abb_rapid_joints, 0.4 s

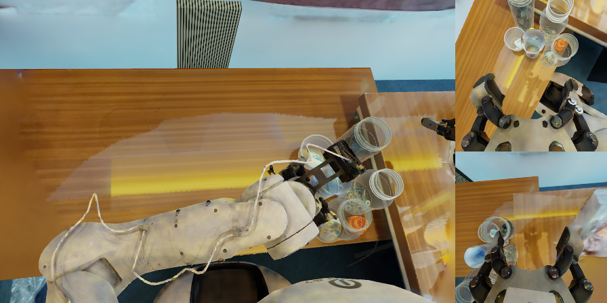R joints -64 8 57 -112 6 19 28, 467 -446 260, 71 0 -70, 0 -100 0, 111. L joints 45 -71 -28 -126 52 18 -77, 301 -91 250, 33 -58 -75, -87 -50 0, 119. Camera 153 186 873, 35 -15 -93, -5 -99 14
T_ROB_R: MoveAbsJ [-64.0,7.6,57.2,-112.2,5.9,19.0,27.6], vmax, fine, tool0;
T_ROB_R: g_MoveTo 111.1;
T_ROB_L: MoveAbsJ [44.9,-70.7,-28.0,-125.8,52.5,18.5,-76.8], vmax, fine, tool0;
T_ROB_L: g_MoveTo 119.5;

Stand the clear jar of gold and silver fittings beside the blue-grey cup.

T_ROB_R: g_MoveTo 112.3;
T_ROB_L: MoveAbsJ [46.8,-53.7,-40.5,-131.2,43.0,19.1,-71.8], vmax, fine, tool0;
T_ROB_L: g_MoveTo 119.8;
